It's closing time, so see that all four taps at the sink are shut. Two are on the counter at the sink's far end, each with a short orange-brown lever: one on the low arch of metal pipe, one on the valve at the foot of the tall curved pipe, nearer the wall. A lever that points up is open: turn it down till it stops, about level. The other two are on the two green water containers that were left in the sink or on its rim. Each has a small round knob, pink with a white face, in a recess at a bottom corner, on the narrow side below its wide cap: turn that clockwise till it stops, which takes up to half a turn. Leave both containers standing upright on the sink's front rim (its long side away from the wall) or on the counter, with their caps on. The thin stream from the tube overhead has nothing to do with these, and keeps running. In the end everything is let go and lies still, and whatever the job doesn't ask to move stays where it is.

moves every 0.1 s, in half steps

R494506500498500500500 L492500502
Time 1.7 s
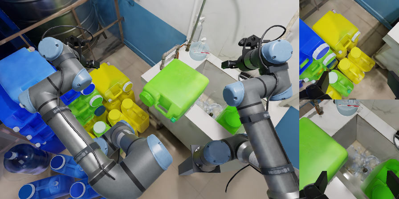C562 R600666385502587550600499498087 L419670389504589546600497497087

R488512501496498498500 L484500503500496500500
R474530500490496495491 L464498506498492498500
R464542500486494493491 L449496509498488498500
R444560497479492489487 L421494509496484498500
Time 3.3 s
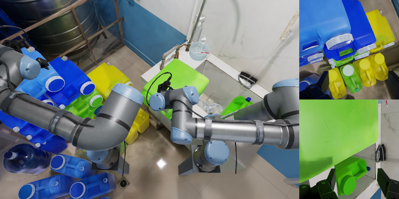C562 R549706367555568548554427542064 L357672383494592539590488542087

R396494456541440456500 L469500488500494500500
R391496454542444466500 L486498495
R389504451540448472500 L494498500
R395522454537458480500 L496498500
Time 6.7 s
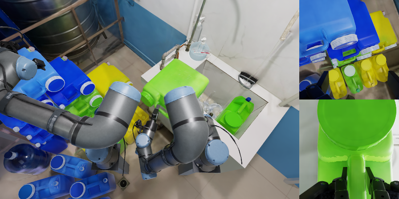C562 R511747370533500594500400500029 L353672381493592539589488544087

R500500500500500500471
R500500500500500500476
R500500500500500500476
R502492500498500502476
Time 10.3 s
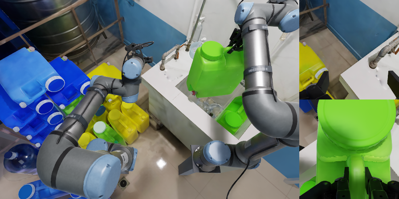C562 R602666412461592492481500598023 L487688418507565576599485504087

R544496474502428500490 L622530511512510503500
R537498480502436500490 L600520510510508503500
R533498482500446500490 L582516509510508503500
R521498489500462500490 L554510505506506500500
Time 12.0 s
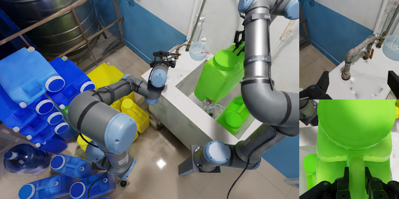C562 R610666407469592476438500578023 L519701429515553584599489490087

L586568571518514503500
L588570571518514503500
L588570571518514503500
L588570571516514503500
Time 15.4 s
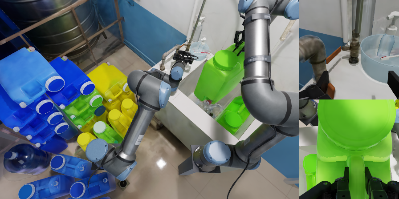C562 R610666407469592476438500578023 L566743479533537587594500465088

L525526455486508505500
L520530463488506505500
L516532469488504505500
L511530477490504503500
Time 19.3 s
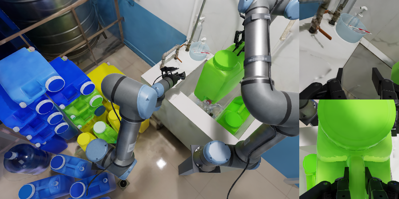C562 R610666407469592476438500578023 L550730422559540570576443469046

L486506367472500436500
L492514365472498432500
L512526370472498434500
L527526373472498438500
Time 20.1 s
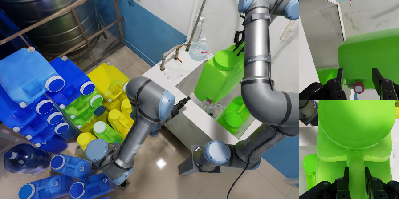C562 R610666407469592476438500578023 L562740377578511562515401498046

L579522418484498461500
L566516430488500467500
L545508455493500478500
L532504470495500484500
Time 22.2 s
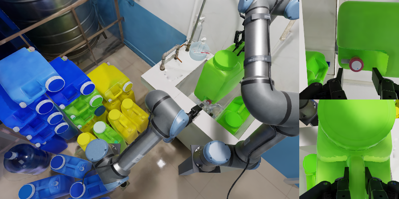C562 R610666407469592476438500578023 L584743369579500562494400507046

L568496542
L550500533500498500500
L538502528
L523504517
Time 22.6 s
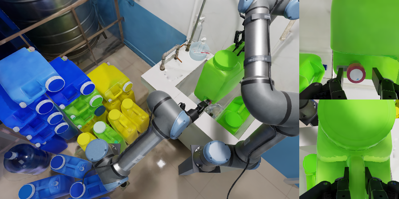C562 R610666407469592476438500578023 L593742375578499562494400507046

L515504513
L508504504
L504504502
L502504500500500500460
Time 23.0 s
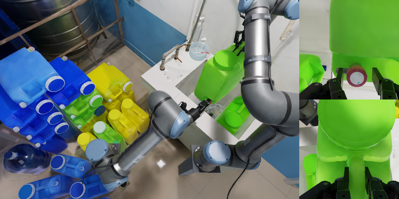C562 R610666407469592476438500578023 L595742377578499562494400507046

L500504500500500500460
L500502500500500500460
L500500500500500500468
L500500500535500526468
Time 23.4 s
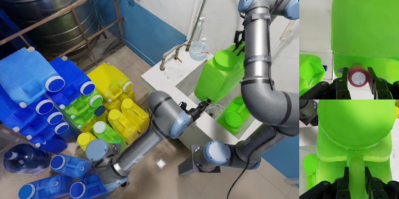C562 R610666407469592476438500578023 L595743377578500562494400507032

L500500500567500552468
L500500500592500571490
L500500500590500571490
L500500500590498573490
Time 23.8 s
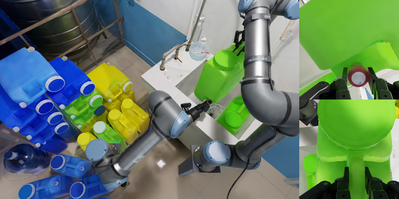C562 R610666407469592476438500578023 L595743377579499562535418454032

L500502500590498571490
L498502500590498571490
L498502500590500571490
L500502500590498573490
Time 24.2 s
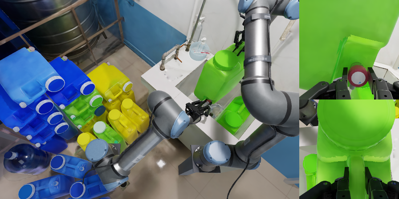C562 R610666407469592476438500578023 L595743377578499562560479423032

L500502500590498573490
L500502498590498571490
L500502498590500571490
L500502498590500571490
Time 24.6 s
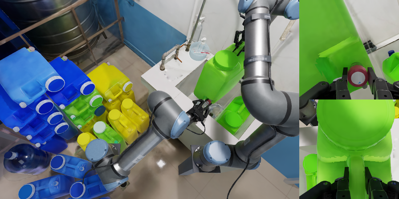C562 R610666407469592476438500578023 L595743377578499562554551433032

L500502500590498573490
L498502500590498571490
L498500500590498571490
L500500500590500571490
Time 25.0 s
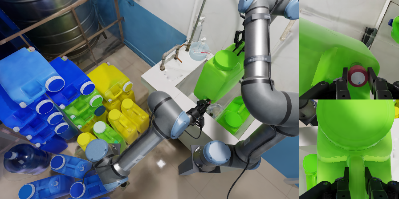C562 R610666407469592476438499578023 L595743377578499562519596477032

L500500500590500571490
L500500500557500545490
L498498500525498519490
L500500500500500500490
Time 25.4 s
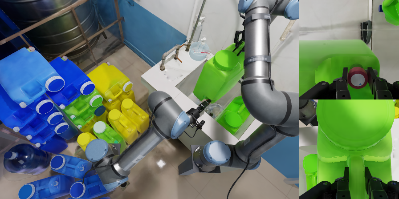C562 R610666407469592476438500578023 L595743377578500562497600505032

L500500500500500500490
L500500500485502487490
hold
hold
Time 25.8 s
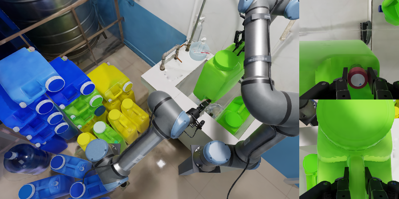C562 R610666407469592476438500578023 L595743377579499561500600501032

hold
hold
L498500500500498500514
L498500500500498500513
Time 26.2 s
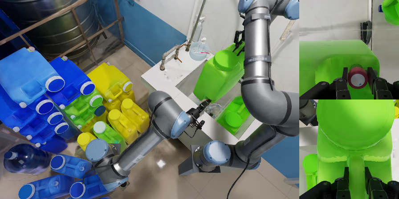C562 R610666407469592476438500578023 L595743377579499562500600501033

L492500494500500500513
L489500487500500500510
L471502474
L458502465
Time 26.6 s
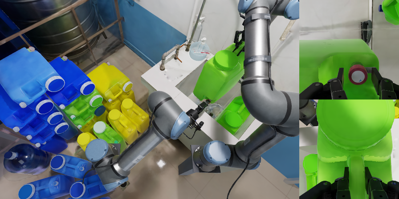C562 R610666407469592476438500578023 L593743375578499562500600502045

L450502459
L450502459
L462502470
L471502476
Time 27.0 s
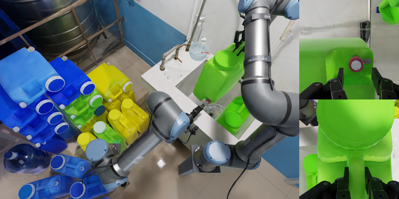C562 R610666407469592476438500578023 L584743368578499562500600502045

L489500489
L494500494
hold
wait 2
L506502506
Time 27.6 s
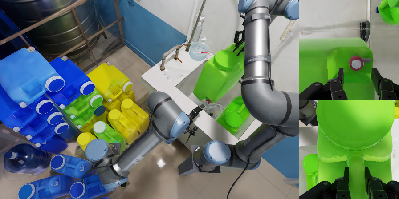C562 R610666407469592476438500578023 L583743367578499562500600502045

L513502513
L528500528
L540500538
L542502538
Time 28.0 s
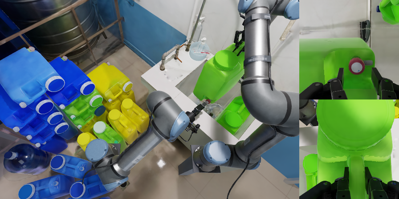C562 R610666407469592476438500578023 L587743372578499562500600501045

L536502532
L529502524
L527500522
L519502515
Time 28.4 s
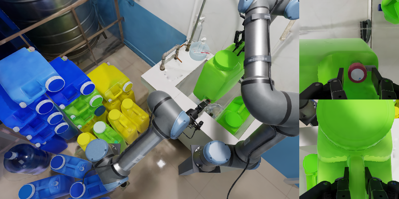C562 R610666407469592476438500578023 L593743376578499562500600501045

L515500511
L508502506
L506500504
L502502502498500500460
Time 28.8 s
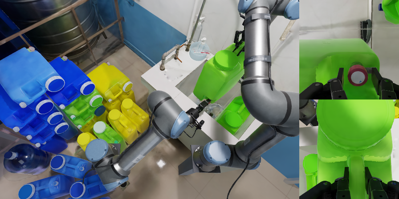C562 R610666407469592476438500578023 L594743377578500562500600501045

L502502502498500500460
L502500502500500500460
L502500502500500500468
L502500502510500507468
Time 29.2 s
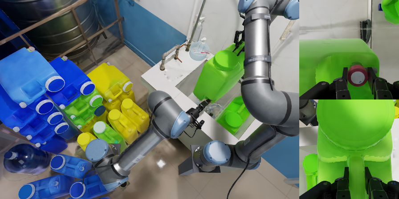C562 R610666407469592476438500578023 L594743377578500562499600501032

L502500502517500513468
L502500502523500517490
L502500500523500517490
L500500500515500511490
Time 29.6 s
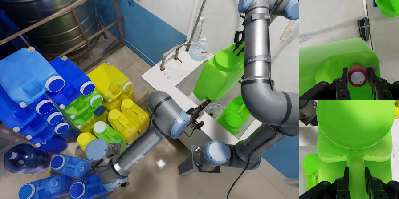C562 R610666407469592476438500578023 L594743377578500562489598514032

L500500500508500504490
L500498500500500500514
L502500500500500500513
L494500496500500500513
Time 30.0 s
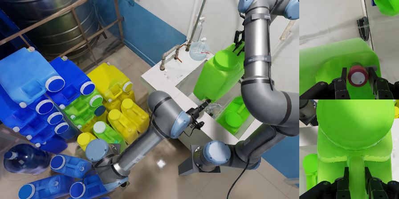C562 R610666407469592476438500578023 L594743377578500562488598516040

L487500489500500500510
L469500476
L458500467
L450500461
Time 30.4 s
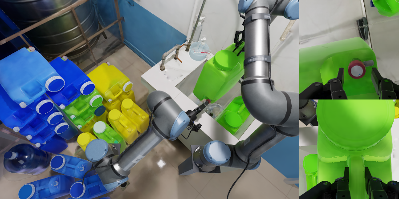C562 R610666407469592476438500578023 L588743373578500562488598516045

L452500461
L464500470
L473500478
L486500491
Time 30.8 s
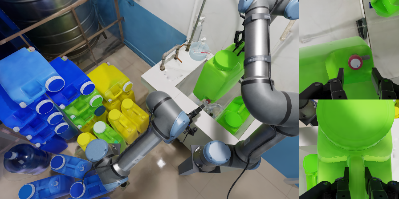C562 R610666407469592476438500578023 L582743368578500562488598516045

L494498496
hold
hold
hold
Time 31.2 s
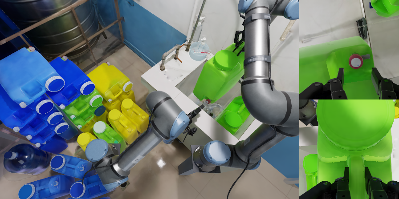C562 R610666407469592476438500578023 L582743367578500562488598516045

hold
R490500507 L500502500494500496500
R479500515 L500502500489500489500
R450500533500498500490 L500502498471500476500
R431502546 L500500496460500468500
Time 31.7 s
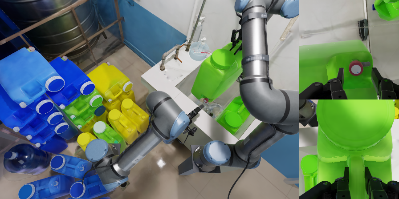C562 R604666411469592475438500578023 L582743367578500562497600504045

R405502555500496500490 L502500496443500455500
R395502552500494500490 L500500496433500446500
R380500537500494500490 L500500496423500439500
R376500523500494500490 L500500496422500437500
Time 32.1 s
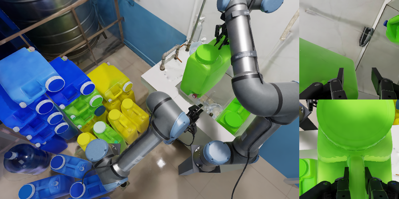C562 R585666419470592474435500576023 L582743366578500562530588463045

R372500505 L500500496422500437500
R370500496500496500490 L500502496420500435500
R368500490 L500502496420500435500
R368500492500496502490 L500502496422500437500
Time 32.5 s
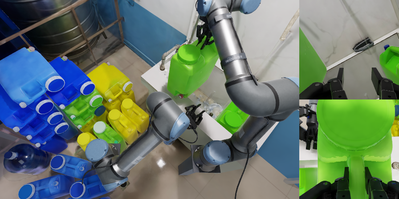C562 R561666419471592473433500575023 L582743366578500563558540429045

R376504503 L500502494422500437500
R381508511500496502490 L500502494422500437500
R398520530 L500502494420500435500
R407526541 L500502496422500437500
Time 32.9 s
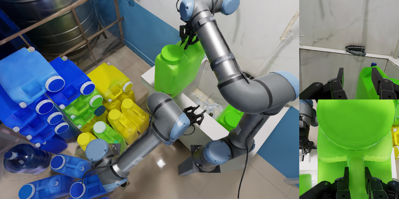C562 R540668421470592473432500573023 L582743365578500563561476424045

R433538542 L500502496420500435500
R450542535 L500502496422500437500
R475546521 L500502496420500435500
R485544511 L500504496422500437500
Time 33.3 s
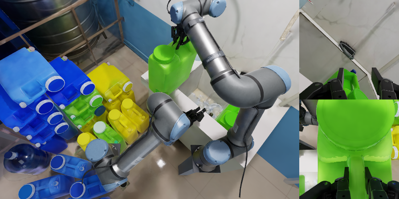C562 R532676427470592473432500573023 L582743364578500563539422451045

R496536502 L500504496422500437500
R498524502 L500504494425500440500
R500512500 L500504496435500448500
R500508500 L500504496446500457500
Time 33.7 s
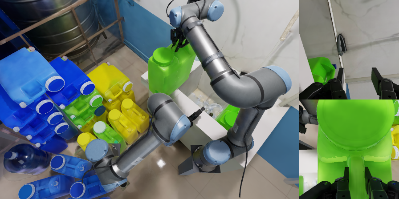C562 R532679427470591473432499573023 L582743363578500563506400492045

R502506500 L500502498464500472500
R502506500 L500502498475500481500
R502506502500500498540 L498502500488500491500
R502504502500500498540
